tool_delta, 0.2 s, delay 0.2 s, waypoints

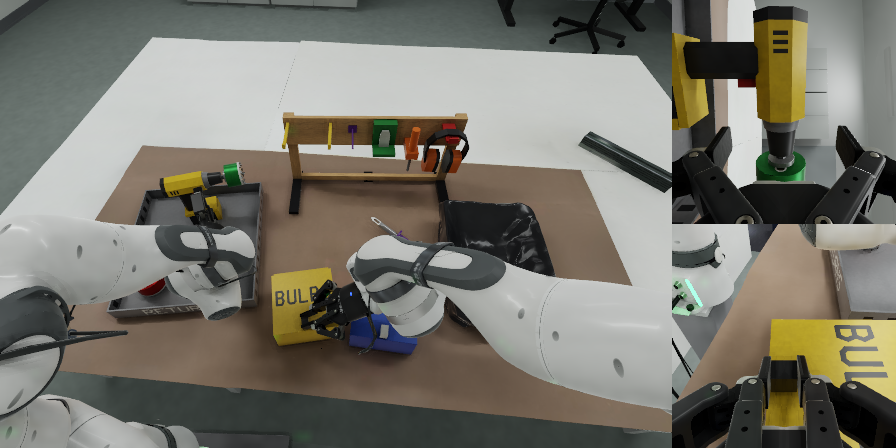R -74 755 275, -81 57 -11, -14 -1 99, 23. L -366 706 595, -34 -1 94, 0 -100 0, 88. Camera 866, -1 81 58, 100 1 0

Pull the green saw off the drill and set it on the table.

R500500499501499500527 L500500499500500500500
